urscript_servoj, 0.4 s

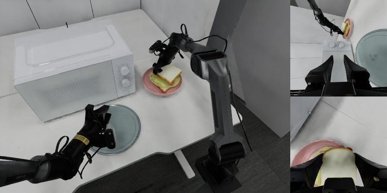R joints -10 135 -110 14 49 -47, 547 -357 60, 35 14 -92, 48 -88 5, 89. L joints -53 97 -28 -9 -52 86, 281 -5 190, 71 -68 -21, -24 5 -97, 30. Camera -112 21 727, 58 -26 -77, -40 -92 0
servoj([-0.1793, 2.3484, -1.9175, 0.2529, 0.8590, -0.8220]) # right
rq_move(28) # right
servoj([-0.9252, 1.6949, -0.4899, -0.1554, -0.9086, 1.5080]) # left
rq_move(178) # left

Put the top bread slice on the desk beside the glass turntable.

servoj([-0.1797, 2.3108, -1.9293, 0.2421, 0.9090, -0.8065]) # right
rq_move(31) # right
